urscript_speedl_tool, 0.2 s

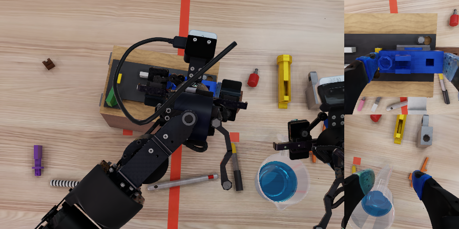R 233 672 152, -2 87 49, 99 -3 11, 48. L 38 665 217, 9 87 49, 98 0 -17, 75. Camera 819, 0 97 24, 100 0 0

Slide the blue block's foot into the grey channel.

speedl(in_tool([0.031, 0.007, 0.118, -0.06, -0.02, 0.17]), a=5) # right
rq_move(125) # right
speedl(in_tool([0.003, 0.000, -0.007, 0.00, 0.02, 0.00]), a=5) # left
rq_move(16) # left
